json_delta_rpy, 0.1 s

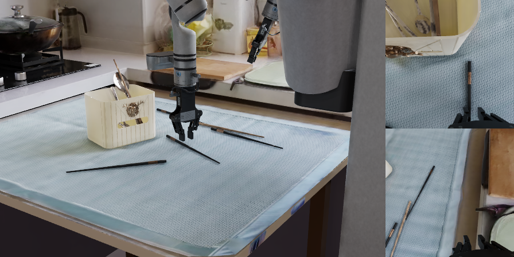R 339 -326 172, 37 8 -93, 21 -98 -1, 19. L 332 55 33, 0 0 -100, -37 -93 0, 20. Camera -435 1183 511, 52 -79 -32, -84 -55 -1

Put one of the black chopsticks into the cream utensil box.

{"left": {"position": {"x": 0.3, "y": 0.2, "z": -3.0}, "rotation": {"roll": 0.0, "pitch": 0.0, "yaw": 0.4}, "grip": 0.32}}
